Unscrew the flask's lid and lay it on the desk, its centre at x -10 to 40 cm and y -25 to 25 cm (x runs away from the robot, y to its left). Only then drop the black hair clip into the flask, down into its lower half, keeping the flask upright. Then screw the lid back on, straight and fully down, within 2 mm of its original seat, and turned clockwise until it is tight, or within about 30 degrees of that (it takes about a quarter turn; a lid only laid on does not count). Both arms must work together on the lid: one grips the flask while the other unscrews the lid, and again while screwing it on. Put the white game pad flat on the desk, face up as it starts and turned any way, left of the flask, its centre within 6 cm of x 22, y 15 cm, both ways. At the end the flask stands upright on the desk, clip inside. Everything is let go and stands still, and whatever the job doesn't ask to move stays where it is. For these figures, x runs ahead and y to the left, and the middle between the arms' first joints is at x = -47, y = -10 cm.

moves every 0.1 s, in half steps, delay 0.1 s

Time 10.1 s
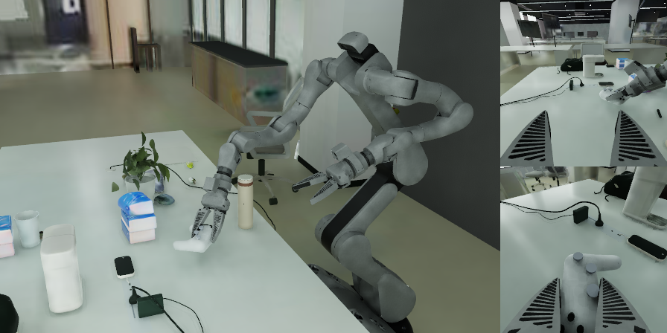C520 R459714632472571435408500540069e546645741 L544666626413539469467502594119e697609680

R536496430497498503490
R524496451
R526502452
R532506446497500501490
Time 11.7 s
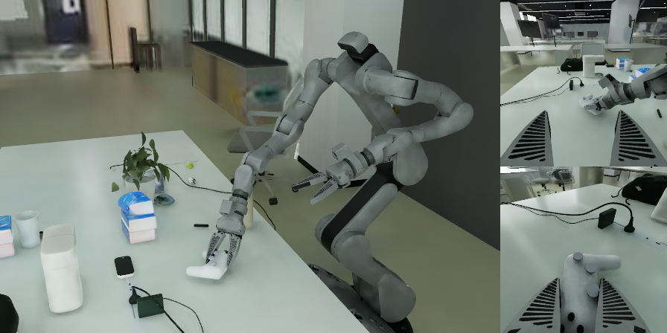C520 R475725606473567431407500537069e551637725 L544666626413539469467502594119e697609680

R492512505
R494512504
R502512501
R506510496
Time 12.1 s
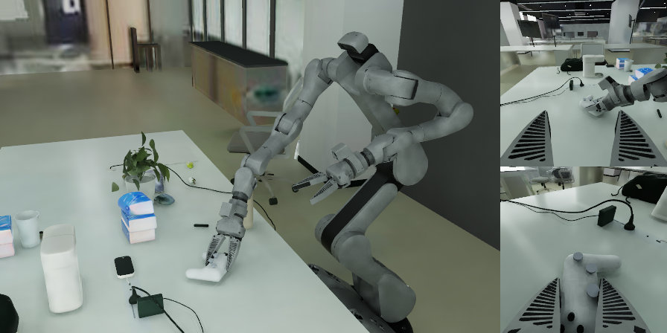C520 R473727608472567432407499537069e550637725 L544666626413539469467502594119e697609680

R505508498498498499522
R503502497498498499522
R505502498499498497521
R508506501
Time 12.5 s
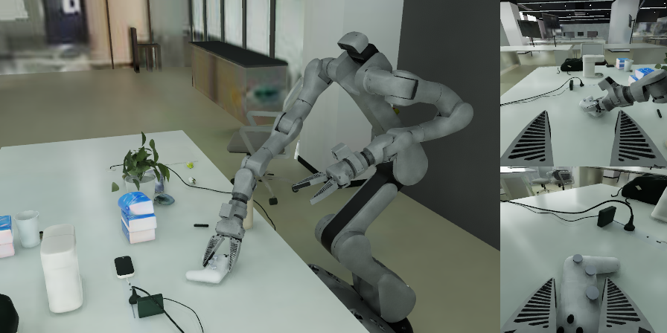C520 R472728607471567431407499537089e550636724 L544666626413539469467502594119e697609680

R511504498
R512504496
R511504498
R507502498
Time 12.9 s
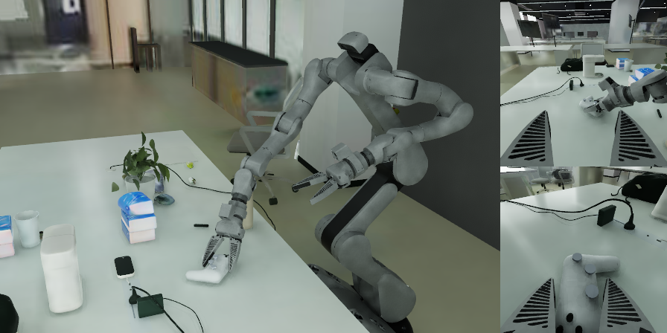C520 R473728607472567431407499537089e550635724 L544666626413539469467502594119e697609680

R504500499
hold
hold
R503504503
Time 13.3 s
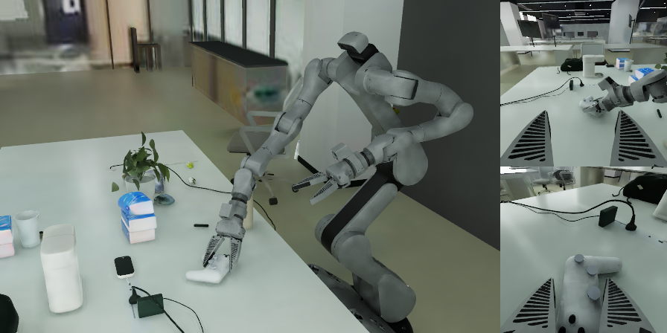C520 R473728607473567431407500536089e550635724 L544666626413539469467502594119e697609680

R502504501
R502504501
hold
R499494496
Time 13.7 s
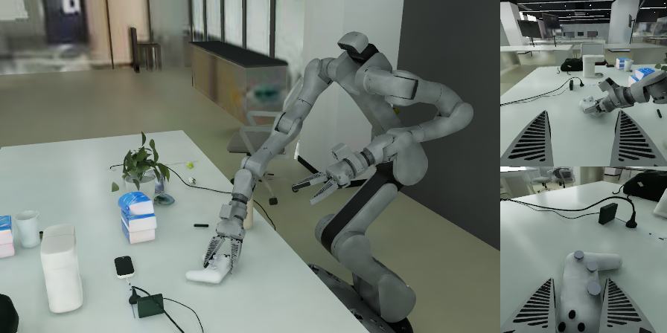C520 R474729608473567431407500537089e550635724 L544666626413539469467502594119e697609680

R499494496
hold
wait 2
R503476510 L495502507500504500500
R508452520 L490502516500508500500
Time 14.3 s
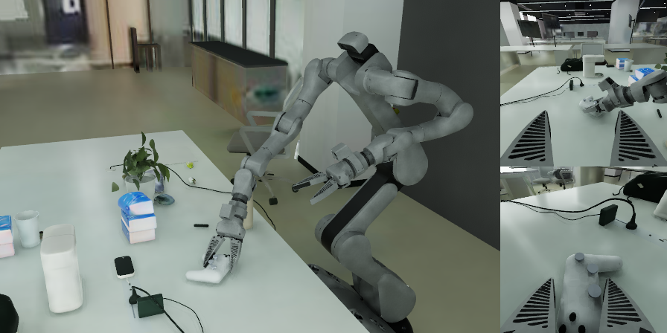C520 R474727607473567431407500536089e550636725 L544666626413539469467502594119e697609680

R510450538 L486504522500512500500
R508450543 L484506526501514498500
R504444542501502503500 L485506529503516499500
R499464533 L489502519502510501500
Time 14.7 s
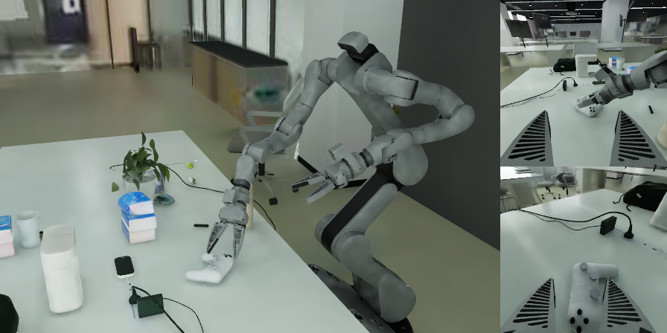C520 R477714611474566430406500535089e551644735 L541666630411539476475502597119e697610677

R498468540497502503500 L489502519500510500495
R502458547492502504500 L484504526501514498495
R506452555492500504500 L483506530501518498500
R506472543 L486502521502512501500
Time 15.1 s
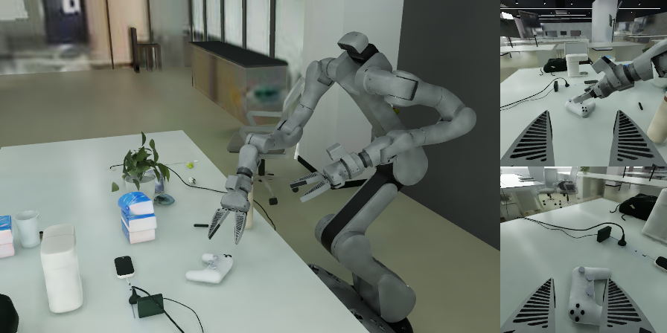C520 R478702618473562426406499534089e553650745 L539667635409540486485502599114e696612672

R508474543496498501500 L486502521502512501500
R511462551493498502500 L487502525501514498500e496510463
R513458560492498504500 L483502530501516498500e497512456
R510476544 L487500523500512500500
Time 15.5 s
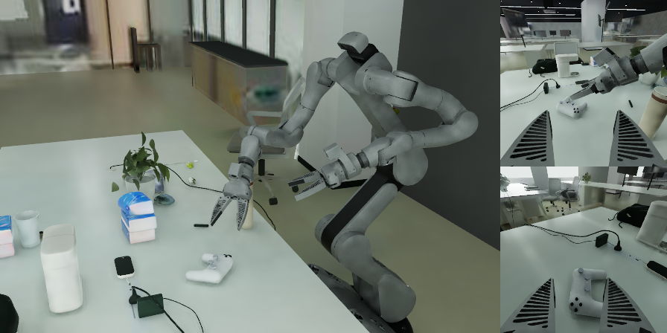C520 R480695625473558423406499533089e554653754 L536667639409540492492501600114e696614668

R509480546496498501500 L486500521500512500494
R513468553493498502500 L485500524500516500494
R513462564492498504500 L484500528501518498500
R512478545 L489500519501512498500
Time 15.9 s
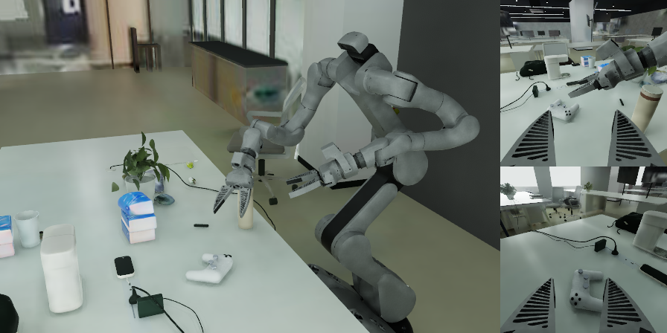C520 R482686635473552419405499531089e557656765 L533667644409541503504501600108e694617661

R511482546495498502505 L486498521500512500500
R514472556493498502505 L484496526502514501500
R516466567490498503500 L483498530501516498500
R513480545 L487500519500512500500
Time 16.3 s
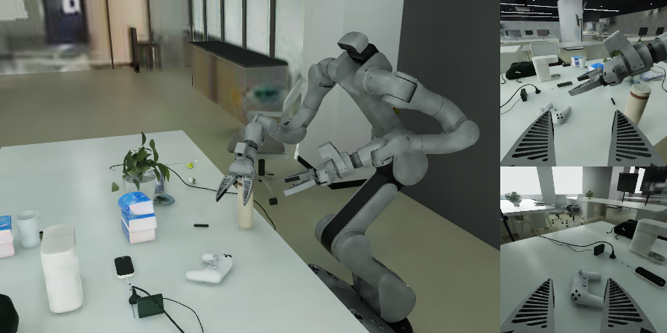C520 R484680643474548417405499530093e559657774 L531667648409541510511501599108e692619656

R515486548496498501500 L486498521500512500495
R515474559493498502500 L485496524500514500495
R518472568492498504500 L483496530500516500500e479512452
R517486547 L487498519500512500500e484506460
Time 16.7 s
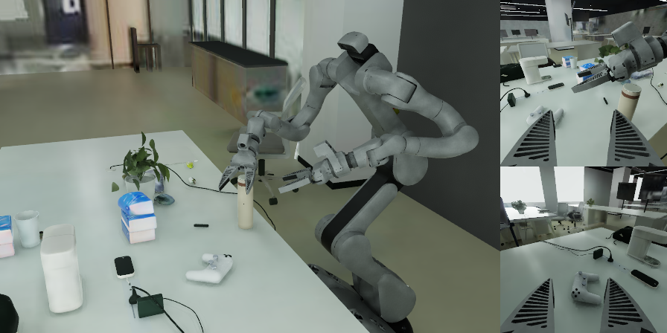C520 R486674653474543414404499529093e564657784 L528666653411541518520501598103e689622651

R517490548496498501500 L487500519501512498500
R516480561493496502500 L484498526501514498500
R520482569493496502500 L482496527500516500500
R519494547 L487496519500512500500
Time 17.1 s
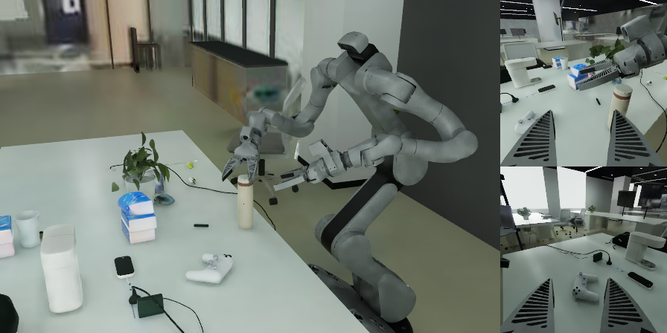C520 R489668665475538411404499526093e571656795 L525666658413542527530501595103e685625642

R518498549496498501505 L487498519500512500500
R517490564493498502505 L484498526501514498500
R523492572493498502500 L483496530501516498500
R521500548 L486496521500512500500
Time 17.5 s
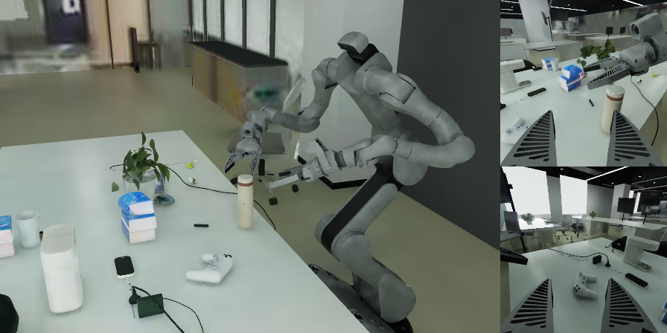C520 R492665677476533409403499525098e578653804 L522665662416542535539500592103e680627636

R520506550496498499500 L486498521500512500495
R519502564494498500500 L484498528500516500495
R522510574494498500500 L480496531498518499500
R518512551 L486496521498512499500
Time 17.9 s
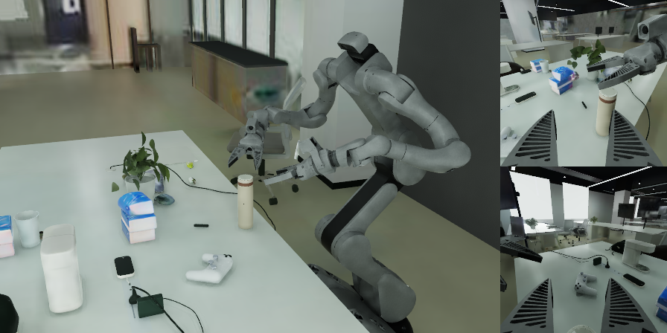C520 R495664688477529407403499524098e587650810 L519665667420542543548501588098e673630630

R518518551498498499500 L486496521500512500500
R516520563496498501500 L484498526501514498500
R519528573 L481498529501516498500
R513522552498500499500 L487498519500512500500
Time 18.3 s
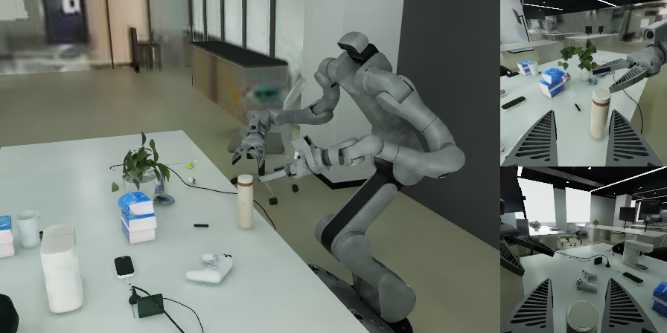C520 R498666699478526406403499522098e595647814 L517664673425543550555500583098e666631624

R513530547 L485498518500512500500
R512538555496500501500 L482498527500514500500
R513546564 L479498529500516500500
R506536547 L485498518500512500500
